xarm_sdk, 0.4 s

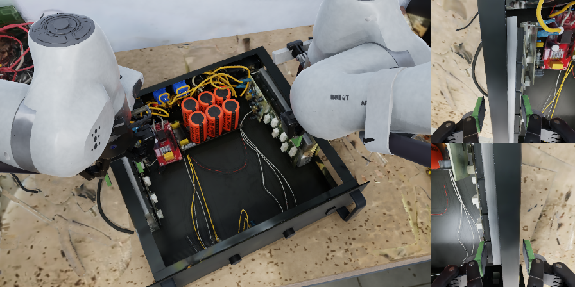R 560 -223 102, -1 0 -100, 25 -97 0, 54. L 539 138 114, -2 2 -100, 26 -96 -2, 53. Camera 204 30 771, 48 -9 -87, -19 -98 0
right.set_servo_cartesian([559.9, -223.3, 101.8, 180.0, 0.8, 14.2])
right.set_gripper_position(520)
left.set_servo_cartesian([539.0, 137.6, 114.1, -178.7, 0.9, 15.3])
left.set_gripper_position(516)

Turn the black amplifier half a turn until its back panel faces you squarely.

right.set_servo_cartesian([557.6, -226.4, 103.7, 180.0, 0.0, 14.7])
right.set_gripper_position(524)
left.set_servo_cartesian([536.4, 138.3, 114.6, -179.9, 0.3, 15.3])
left.set_gripper_position(521)
